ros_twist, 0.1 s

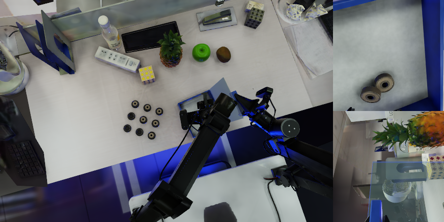R 348 -151 174, 82 57 5, -2 12 -99, 8. L 336 -48 63, 28 -5 -96, 95 -10 29, 31. Camera 274 132 882, 13 -4 -99, -26 -96 1

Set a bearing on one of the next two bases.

right_twist: {linear: {x: 0.000, y: 0.000, z: 0.000}, angular: {x: 0.00, y: 0.00, z: 0.00}}
right_gripper: {position: 0.000}
left_twist: {linear: {x: 0.006, y: -0.026, z: -0.004}, angular: {x: 0.02, y: -0.02, z: -0.05}}
left_gripper: {position: 0.031}
